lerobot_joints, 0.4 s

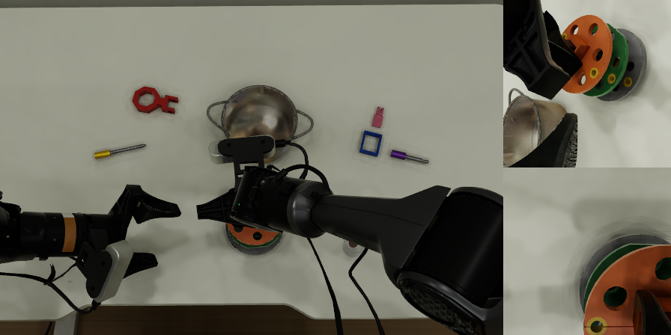R joints 56 120 -68 -22 33 64, 260 1 83, 26 4 -97, 17 -99 0, 24. L joints 2 110 -18 80 -54 60, 203 137 105, 16 -81 -57, -58 39 -72, 92. Camera 6 -3 885, 37 1 -93, 3 -100 0
{"right_j1.pos": 55.9, "right_j2.pos": 119.9, "right_j3.pos": -67.8, "right_j4.pos": -22.2, "right_j5.pos": 33.1, "right_j6.pos": 63.9, "right_grip.pos": 24, "left_j1.pos": 1.7, "left_j2.pos": 110.3, "left_j3.pos": -18.4, "left_j4.pos": 79.8, "left_j5.pos": -54.2, "left_j6.pos": 60.0, "left_grip.pos": 93}

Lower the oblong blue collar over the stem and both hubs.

{"right_j1.pos": 56.0, "right_j2.pos": 119.4, "right_j3.pos": -67.7, "right_j4.pos": -22.0, "right_j5.pos": 33.6, "right_j6.pos": 63.9, "right_grip.pos": 39, "left_j1.pos": 1.7, "left_j2.pos": 110.3, "left_j3.pos": -18.4, "left_j4.pos": 79.8, "left_j5.pos": -54.2, "left_j6.pos": 60.0, "left_grip.pos": 93}
